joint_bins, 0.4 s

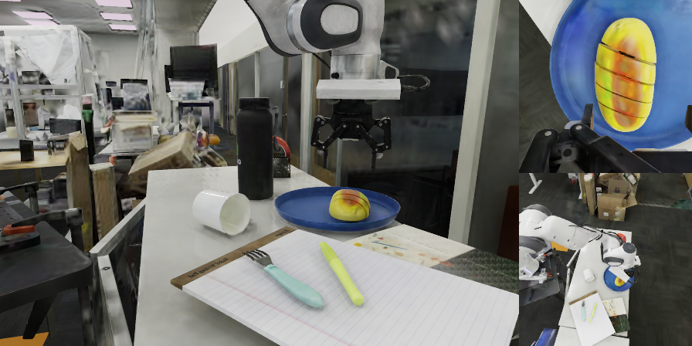R joints -38 51 15 -83 -11 134 -52, 657 -314 87, 3 3 -100, -50 87 1, 88. Camera 34 -698 238, 68 70 -22, 72 -70 0

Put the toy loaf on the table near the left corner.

128 133 128 132 128 129 127 255
